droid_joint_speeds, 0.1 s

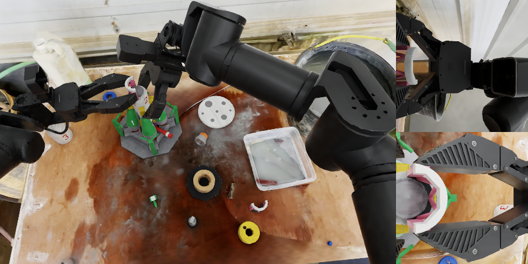R joints -88 -9 89 -59 -37 33 64, 547 117 151, -9 49 -86, 98 18 0, 91. L joints -71 50 -100 -64 90 -31 -64, 544 134 226, 19 -98 2, -98 -19 2, 45. Camera 155 -5 761, 44 -3 -90, -7 -100 0

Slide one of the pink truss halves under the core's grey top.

[-0.02, -0.02, 0.00, -0.01, 0.00, 0.01, 0.01, 0.16, 0.00, 0.00, 0.00, 0.00, 0.00, 0.00, 0.00, 1.00]
